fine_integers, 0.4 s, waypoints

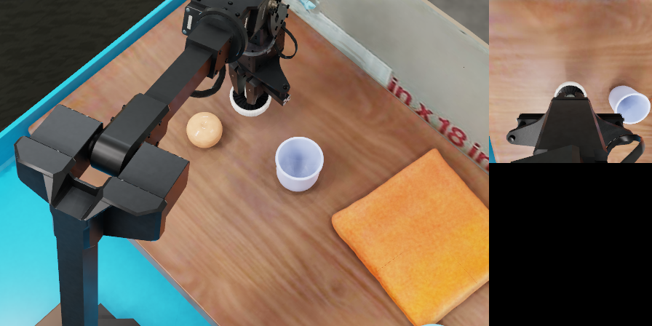R 331 107 69, 0 0 -100, -2 -100 0, 13. Camera 9 -188 840, 30 28 -91, 69 -73 0
33095,10744,6922,31380,-312,-33,1282

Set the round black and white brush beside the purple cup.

33159,10996,4710,31387,-340,-221,0
